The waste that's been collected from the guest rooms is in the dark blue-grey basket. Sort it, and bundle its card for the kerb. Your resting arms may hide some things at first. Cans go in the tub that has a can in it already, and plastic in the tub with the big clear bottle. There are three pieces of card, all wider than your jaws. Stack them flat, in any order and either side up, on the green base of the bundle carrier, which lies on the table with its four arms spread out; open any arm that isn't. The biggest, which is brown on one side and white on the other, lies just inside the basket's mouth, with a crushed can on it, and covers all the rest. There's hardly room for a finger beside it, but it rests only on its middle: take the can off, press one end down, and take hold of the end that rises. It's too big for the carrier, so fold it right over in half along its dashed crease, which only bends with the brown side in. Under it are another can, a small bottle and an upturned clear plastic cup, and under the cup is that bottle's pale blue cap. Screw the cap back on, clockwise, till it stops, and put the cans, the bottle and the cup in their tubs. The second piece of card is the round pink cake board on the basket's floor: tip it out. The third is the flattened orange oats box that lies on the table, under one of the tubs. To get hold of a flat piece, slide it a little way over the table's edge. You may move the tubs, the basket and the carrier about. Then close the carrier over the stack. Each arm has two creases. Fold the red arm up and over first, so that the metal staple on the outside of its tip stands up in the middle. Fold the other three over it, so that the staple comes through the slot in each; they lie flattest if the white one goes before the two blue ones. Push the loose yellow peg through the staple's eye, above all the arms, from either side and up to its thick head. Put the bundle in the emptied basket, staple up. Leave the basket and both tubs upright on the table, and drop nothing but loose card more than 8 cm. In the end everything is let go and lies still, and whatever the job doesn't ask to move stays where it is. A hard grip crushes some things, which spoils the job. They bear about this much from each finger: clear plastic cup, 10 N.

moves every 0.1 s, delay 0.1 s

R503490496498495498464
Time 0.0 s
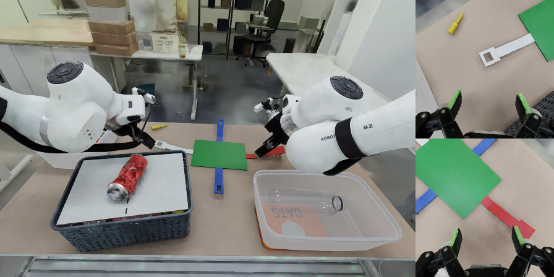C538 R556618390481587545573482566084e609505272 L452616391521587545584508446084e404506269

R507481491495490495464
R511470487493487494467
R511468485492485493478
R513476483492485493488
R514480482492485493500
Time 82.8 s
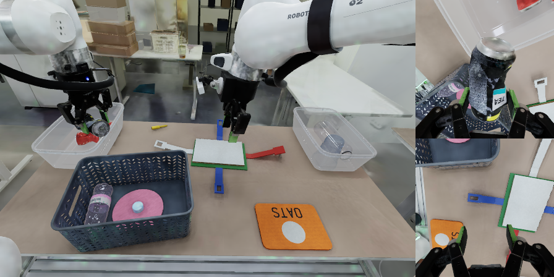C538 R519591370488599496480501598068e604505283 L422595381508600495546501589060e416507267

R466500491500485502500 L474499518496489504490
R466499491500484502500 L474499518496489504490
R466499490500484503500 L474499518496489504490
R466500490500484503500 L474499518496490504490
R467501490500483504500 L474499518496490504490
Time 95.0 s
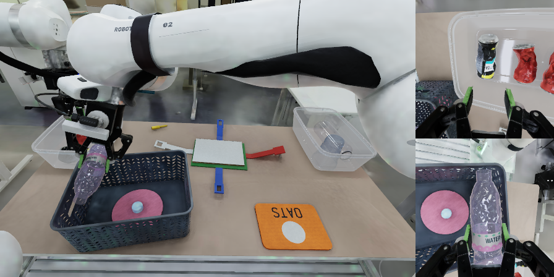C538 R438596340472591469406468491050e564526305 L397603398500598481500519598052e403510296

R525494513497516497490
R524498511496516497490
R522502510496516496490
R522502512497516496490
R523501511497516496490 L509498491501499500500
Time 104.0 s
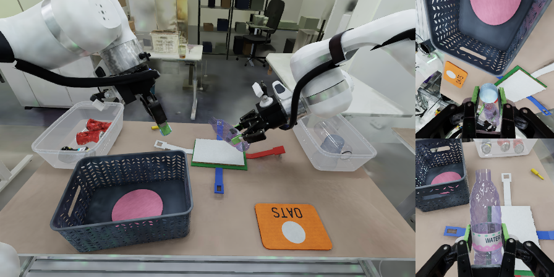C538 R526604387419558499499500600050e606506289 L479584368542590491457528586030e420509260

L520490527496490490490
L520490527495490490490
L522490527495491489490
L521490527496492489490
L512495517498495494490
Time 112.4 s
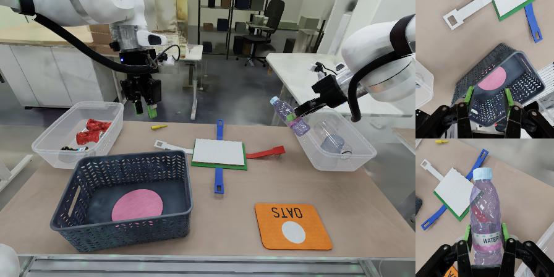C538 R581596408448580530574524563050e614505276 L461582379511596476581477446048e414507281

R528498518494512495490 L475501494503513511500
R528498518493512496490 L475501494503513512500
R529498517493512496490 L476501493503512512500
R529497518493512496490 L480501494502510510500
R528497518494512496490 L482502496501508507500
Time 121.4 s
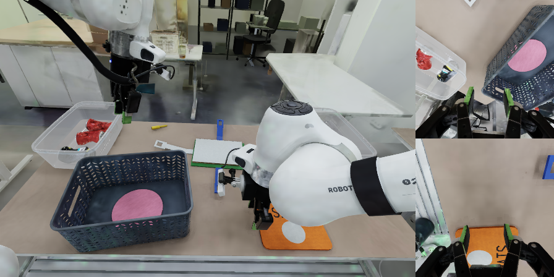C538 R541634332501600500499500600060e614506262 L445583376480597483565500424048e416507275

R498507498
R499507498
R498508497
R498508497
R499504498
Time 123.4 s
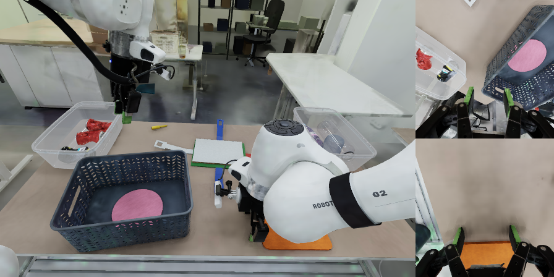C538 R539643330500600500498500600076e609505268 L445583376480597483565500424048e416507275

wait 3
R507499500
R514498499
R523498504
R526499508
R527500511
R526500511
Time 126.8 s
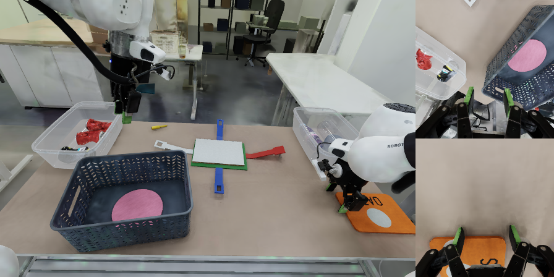C538 R613642354500600500499500600076e617506259 L445583376480597483565500424048e416507275

R509501502e506500502
R510501502
R507500501
R508501501500501500500
R509500502
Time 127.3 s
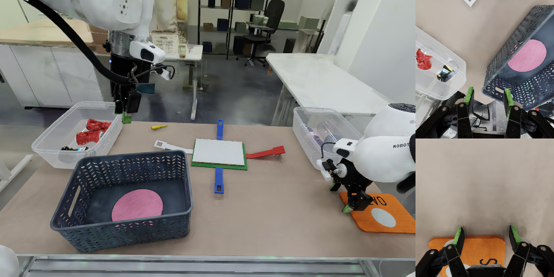C538 R617642355500600500499500600076e619507259 L445583376480597483565500424048e416507275

R508501502
R504501501
R502501500
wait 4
L503505496498507501500
L506510491497513503500
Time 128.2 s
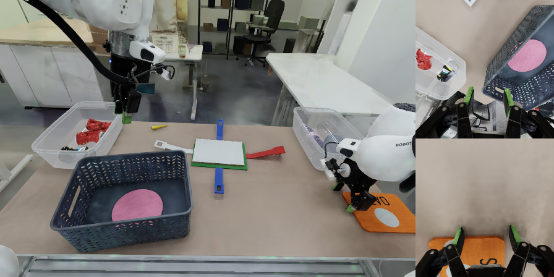C538 R619642355500600500499500600076e619506260 L445583375480596483563499422048e416507275

L507515488496516504500
L507515489496518504500
L505515491496518504500
L507515490496518505500
L507518490496516504500
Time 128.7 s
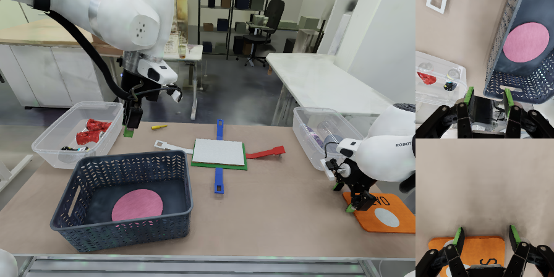C538 R620642355500600500499500600076e619506260 L449590369468593484536496407048e417507274

L505519492497514503500
L502515496498510502500
L501512499499504501500
L500510501
L500511502500501500500
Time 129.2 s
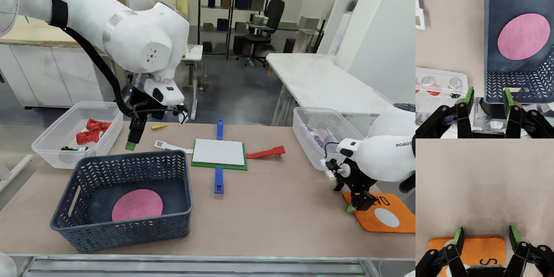C538 R620642355500600500499500600076e619506260 L451597366462591486519493402048e418507273

L500510501
L500508500
L500508500
L500508501
L501508501500501501500
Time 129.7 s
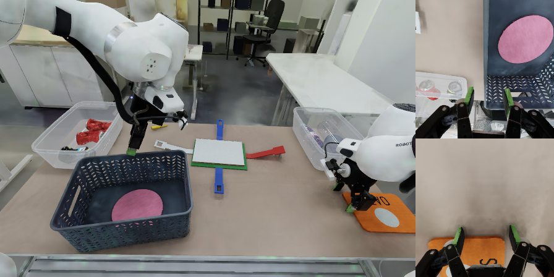C538 R620642355500600500499500600076e619506260 L451602365462591486518492402048e418507274

L501505501
L501502501
hold
hold
hold
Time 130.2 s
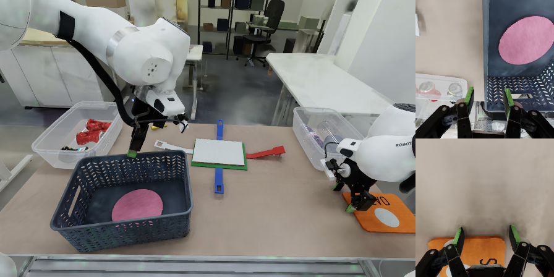C538 R620642355500600500499500600076e619506260 L451603366461591486517493402048e418507275

hold
hold
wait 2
L499509500
L499517500
L500522501
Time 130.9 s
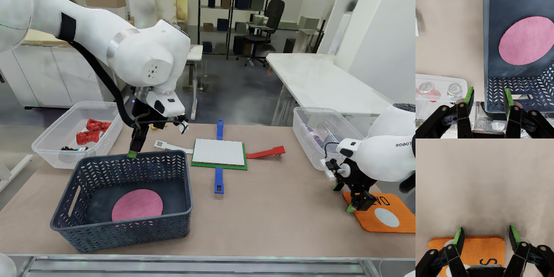C538 R620642355500600500499500600076e619506260 L451605366461591486517492402048e418507276

L500518501
L500512500
L500507500
L500507500
L500507500
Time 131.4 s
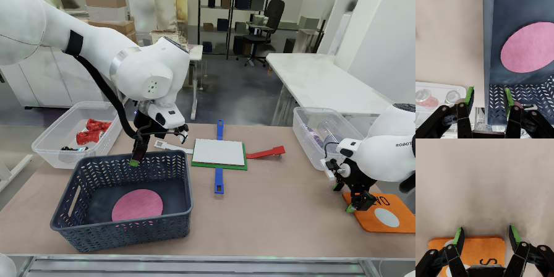C538 R620642355500600500499500600076e619506260 L451613366461591486517492402048e417507279

L500509500
L500508500
L500507500
L500507500
L500504500
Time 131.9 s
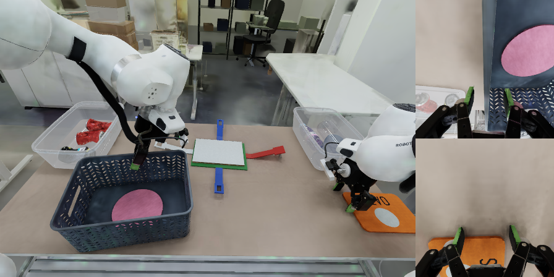C538 R620642355500600500499500600076e619506260 L451616366461591486517492402048e417507281

L500502500
hold
hold
L500500500500500500460
L500500500500500500460
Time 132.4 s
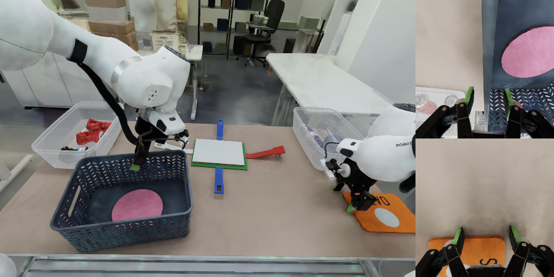C538 R620642355500600500499500600076e619506260 L451617366461591486517492402047e417508281

L499500500500500500460
L499500500500499500465
L500500500500500500474
L500500500500500500484
L500500500500500500494
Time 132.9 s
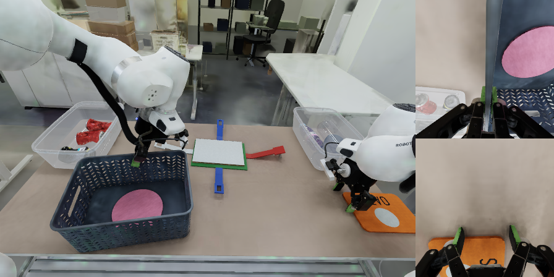C538 R620642355500600500499500600076e619507259 L451617366461591486518493402006e417508281

L500500500500500500495
L500500500500500500495
hold
R499485500500500500464 L499485500501500497495
R498470500500500500464 L498470500501499494495
R502455497497503502467 L498451500502499490495
R506454493495507505477 L499446499501500488495
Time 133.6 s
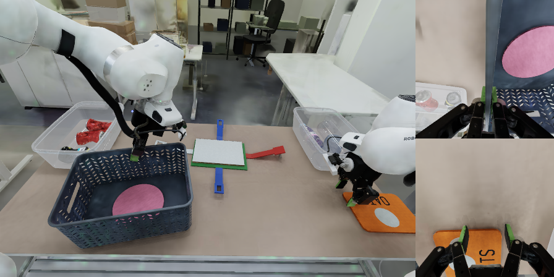C538 R620634355500600500500500600058e619508254 L451609367467594488518493402005e417507276

R514471492493510507487 L509458505501501487495
R518487490492512508500 L518471511500502488495
R513499493494507506500 L517488509500501492495
R513497495495507506500 L518493512500501493495
R516496491493512508500 L523494514500502492495
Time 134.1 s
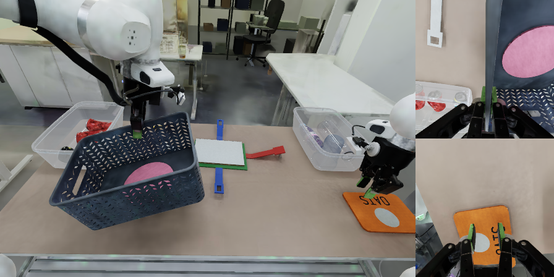C538 R627624351488599490516512598040e620509249 L456593371485598490515492402005e416507269

R524495489491514510500 L530492519500502490495
R523495491491513510500 L528493519500502490495
R519495492491513509500 L527494518500502490495
R520495491491513509500 L528493517500502491495
R522495490491513509500 L528493518500502491495
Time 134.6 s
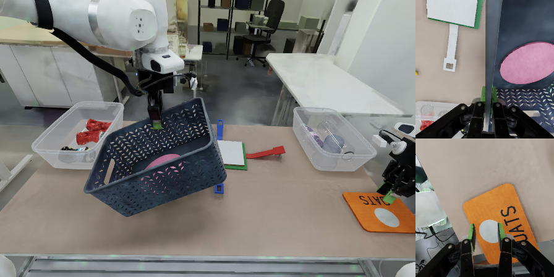C538 R639623345469593481538531587040e621507258 L470590380502600491511491401005e415507278

R522495491491513510500 L528493519500502490495
R521495492492513510500 L528493518500502490495
R521494492492513510500 L528493518500503490495
R521494492492513509500 L529493518500503490495
R521495492492513509500 L529493518500502490495
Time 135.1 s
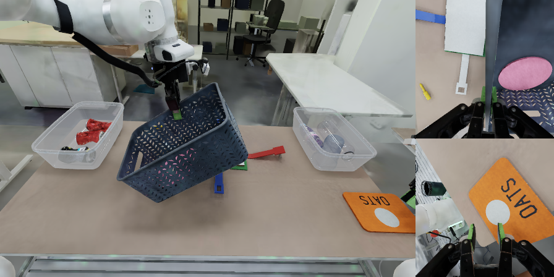C538 R651621340449583477552551569040e623506272 L485587390519598491505490401005e415508289

R521495493492513510500 L529493518501502491495
R521494493492513510500 L529492517501502491495
R522496494492513510500 L529493518500502490495
R520497495492513510500 L528493519500502490495
R517502496492513510500 L528493519500502490495
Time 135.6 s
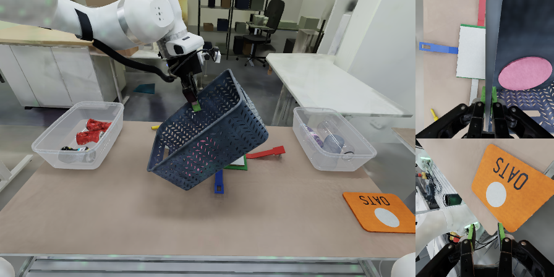C538 R663620334431569481557569545040e627509292 L499585399535593492500491400005e415512299

R516505498492513510500 L529492517500502490495
R512510500493513509500 L529492517500502490495
R511512501493513509500 L528493518500502491495
R505507503496507506500 L518495511500502494495
R503508504497506505500 L515494509500501495495
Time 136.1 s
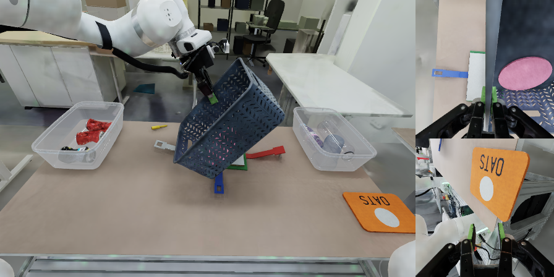C538 R671625332417555490553583520040e636518312 L513582408549587490495492400005e416517311

R502509506496507505500 L515493509500501495495
R503512503496508506500 L518494510500501494495
R503509503498505504500 L513497508500501496495
R501504505498504503500 L509496505500501496495
R501503505498505503500 L509495504500501497495
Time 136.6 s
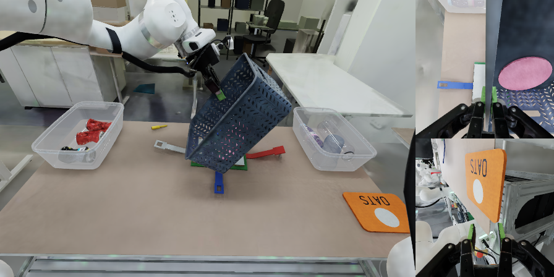C538 R672631332413549495548587508040e642526319 L519581413555583490492493401005e417520317

R502506503498505504500 L509497504500501497495
R501506503498504504500 L508498505
R501504505499503503500 L508496504500500498495
R501504505499504503500 L508496504500500497495
R501504503498504503500 L507497503
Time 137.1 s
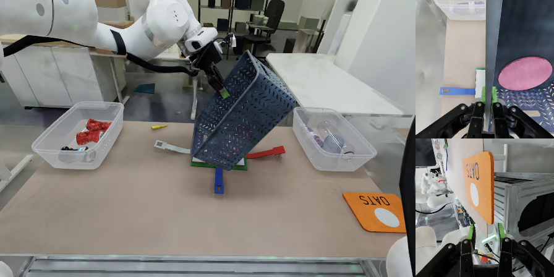C538 R673634332410544500544590501040e645530321 L522580415558580490491494401005e418522319

R501501503 L505498502
R500498504 L503497500
R499497505 L501498500
R498498503 L501498499
R498498503 L501498499
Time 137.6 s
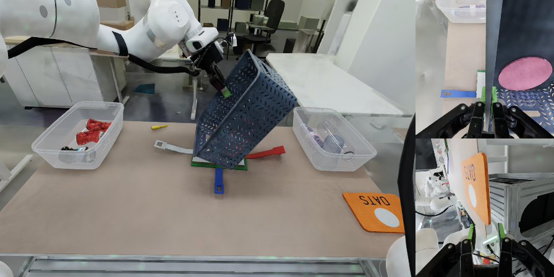C538 R674636332410543502543590498040e647531322 L524580416560580490491494401005e418523320

R498498503 L501498499
R499498502
R499499501
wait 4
L504505506499500494495
L507509511499500489495
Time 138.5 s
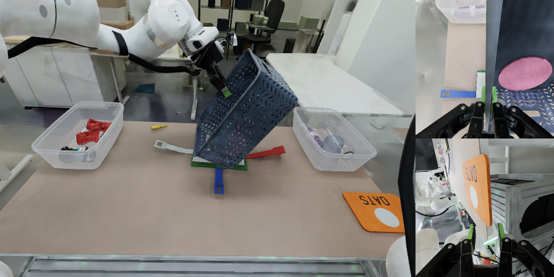C538 R673635333409542502542591498040e647531322 L524579415561579489491494401005e418523321

L509515517499500485495
L510516517499500484495
L512513516499500484495
L511514517500500484495
L506507510500500490495
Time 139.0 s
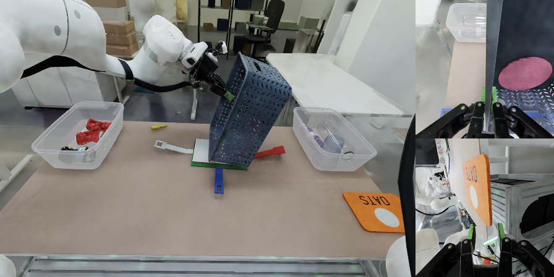C538 R673635333409542502542591498040e647531322 L529586424579560488490494401005e415530329

L506505509500499491495
L506504508500500491495
L507509511499500490495
L503508508500500494495
L504500506500499495495
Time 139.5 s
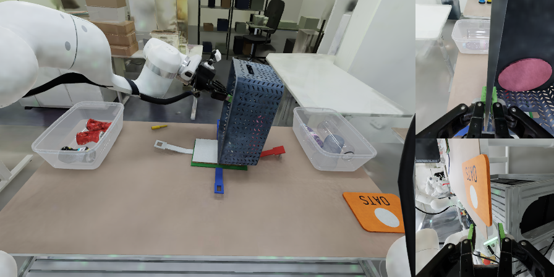C538 R673635333409542502542591498040e647531322 L532591429588546487489494401005e412537336

L505500503500500495495
L503506505500500495495
L502507507500500494495
L503502506500500494495
L504502505500500495495
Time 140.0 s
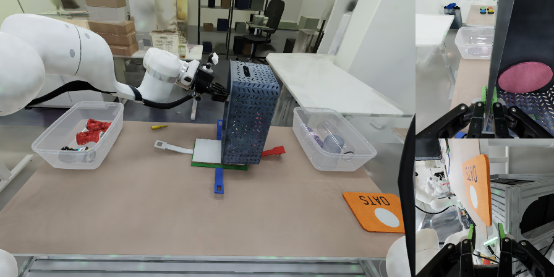C538 R673635333409542502542591498040e647531322 L534592431592538488489495401005e411541339

L503503504500500497495
L501501502
hold
hold
hold
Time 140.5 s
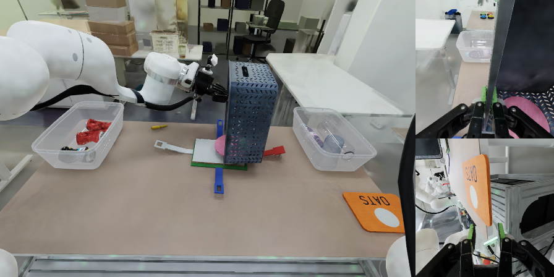C538 R673635333409542502542591498040e647531322 L534593432593535487488495401005e410544341

hold
L487502500500500496495
L473504500499500493495
L463506500499500491495
L464505500500500491495
L473503500500500489495
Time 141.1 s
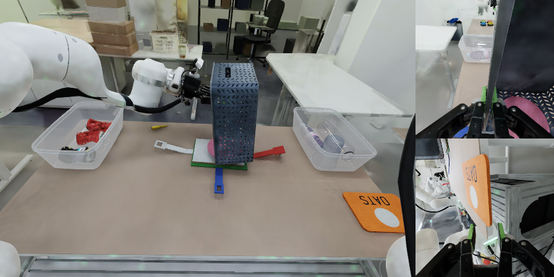C538 R673635333409542502542591498040e647531322 L523595433596525488488495401005e402544341

L475504499499500487495
L476503500499500484495
L477503500499500483495
L490502500499500486495
L500502500500500488495
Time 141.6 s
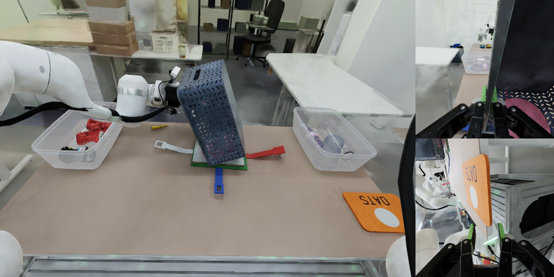C538 R673635333409542502542591498040e647531322 L510596433599499488488497401005e390551344

L521499499500500492495
L532499499500500495495
L538500499500500497495
L537500500500499496495
L532499501500499496495
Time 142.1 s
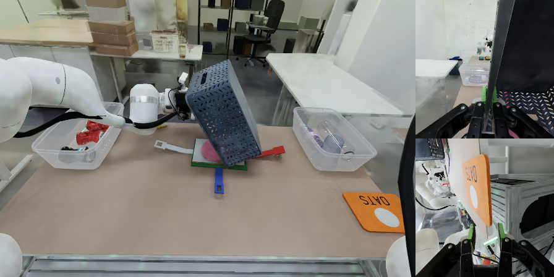C538 R673635333409542502542591498040e647531322 L523596432598487487487498401005e394559348

L532498500499500497495
L531479500500500504495
L528465501500500511495
L515462496501500518495
L505474491501500520495
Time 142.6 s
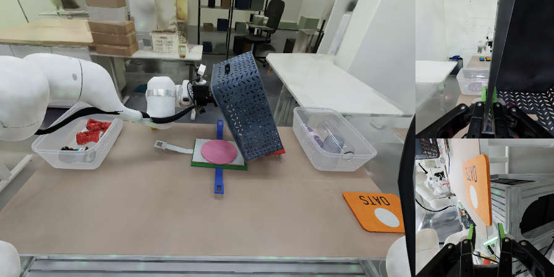C538 R673635333409542502542591498040e647531322 L538586431599494488487498401005e403556347

L493492489501500520495
L490495488501501520495
L487497487501500520495
L487498486501500520495
L485501486501500520495
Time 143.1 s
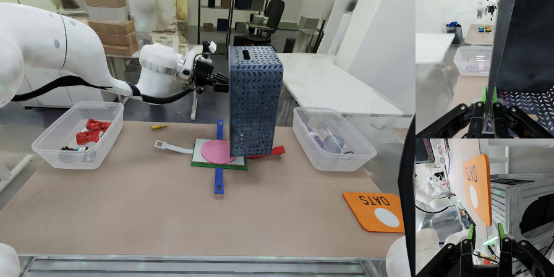C538 R673635333409542502542591498040e647531322 L534579425595530488488496401005e408536335

L484501487501500520495
L483500487501500520495
L483500487501500520495
L482500487501500520495
L481500487501500520495
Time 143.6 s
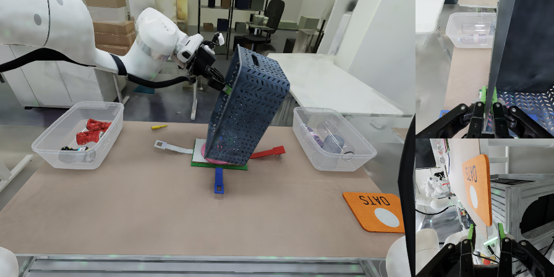C538 R673635333409542502542591498040e647531322 L526578418578562488489495401005e412524323

L478501485501500520495
L476501485501500520495
L473502483502500520495
L471503483502500519495
L470505482501499516495
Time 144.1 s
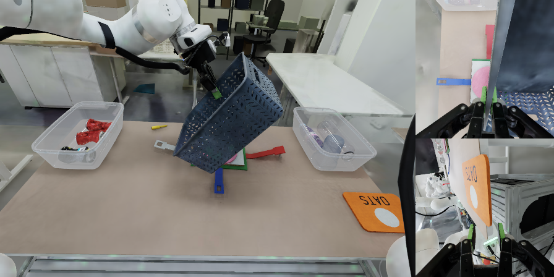C538 R673635333409542502542591498040e647531322 L514579409551586489491493401005e415518313

L469506483501499514495
L469508484501499511495
L469507484501499510495
L468508484501499509495
L468508484501500509495
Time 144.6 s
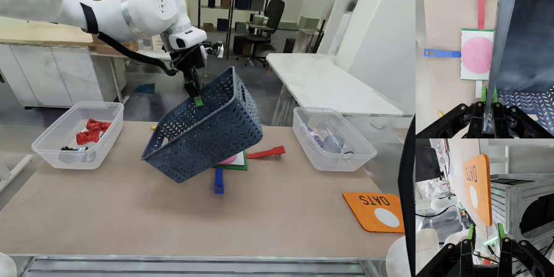C538 R673635333409542502542591498040e647531322 L498582400530595491494492400005e415512302

L469508484500500509495
L469508484500500509495
L469507485501499509495
L468507484501499509495
L468507483501500509495
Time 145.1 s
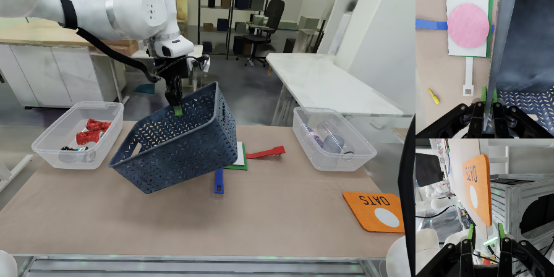C538 R673635333409542502542591498040e647531322 L482586391515599491496492400005e415509290

L469508484501500509495
L468508484501500509495
L468507484501500509495
L468506484501500508495
L468506484501500509495
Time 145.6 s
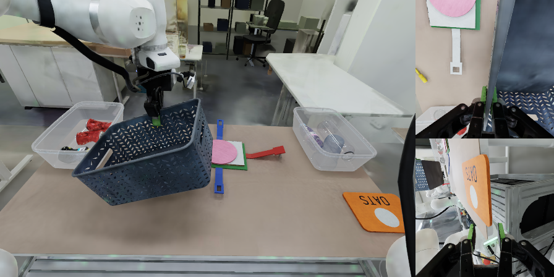C538 R673635333409542502542591498040e647531322 L466591382499600492498492400005e416507278

L468507484500500509495
L469507484501500509495
L469507485501500509495
L468506484501500509495e497501480
L472512485500500510495e497501486
